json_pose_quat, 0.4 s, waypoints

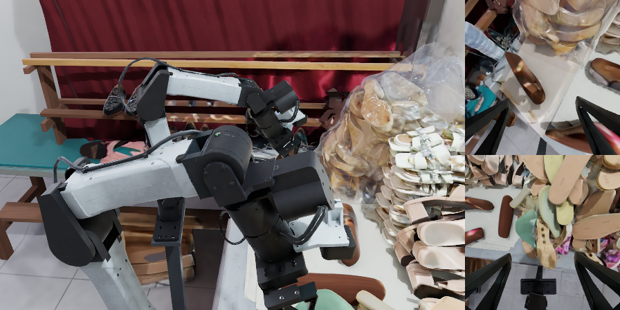R 269 -268 305, 45 2 -89, 0 -100 -3, 98. L 341 344 182, 44 38 -81, 49 -86 -14, 98. Camera 159 -651 763, 2 85 -52, 100 -3 0
{"right": {"position": [0.269, -0.268, 0.305], "rotation": [0.013, -0.973, 0.002, -0.232], "gripper": 0.098}, "left": {"position": [0.341, 0.344, 0.182], "rotation": [0.142, -0.926, -0.224, -0.269], "gripper": 0.098}}

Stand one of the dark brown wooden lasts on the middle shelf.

{"left": {"position": [0.340, 0.390, 0.130], "rotation": [0.242, -0.786, -0.414, -0.389]}}
